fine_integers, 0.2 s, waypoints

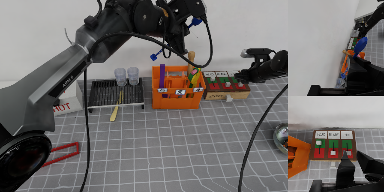R 522 -358 100, 57 0 -82, 0 -100 0, 34. L 449 -67 354, 64 -58 -51, -75 -32 -58, 6. Camera 11 35 589, 66 2 -75, 0 -100 -3
52222,-35788,9955,-29927,47,-9415,3371,44879,-6731,35428,20202,-18335,15528,639

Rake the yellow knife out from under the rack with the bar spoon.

52150,-35806,9907,-29898,41,-9415,3370,49135,-7307,38623,20138,-13350,16277,0
